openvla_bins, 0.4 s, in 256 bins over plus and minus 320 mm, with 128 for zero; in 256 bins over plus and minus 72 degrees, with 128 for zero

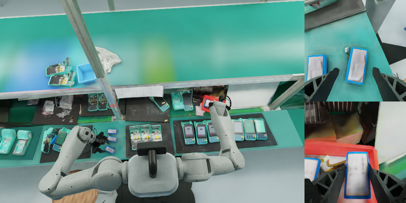R 515 20 1397, 38 -12 92, 91 25 -34, 37. L -319 323 1296, 43 52 74, -26 85 -45, 59. Camera 1327, -2 -48 -88

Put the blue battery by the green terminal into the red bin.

128 132 135 128 128 128 68 127 132 135 127 128 128 181
